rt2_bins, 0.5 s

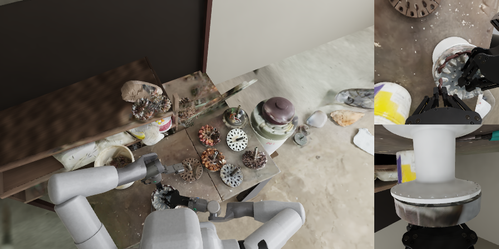R 269 76 139, 33 91 -24, -94 34 0, 15. L 320 95 159, -1 0 -100, -93 -37 1, 7. Camera 19 -29 1276, 50 -3 -87, -9 -100 -1

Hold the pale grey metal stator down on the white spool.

0 128 128 128 128 128 128 255 138 152 164 127 130 118 255
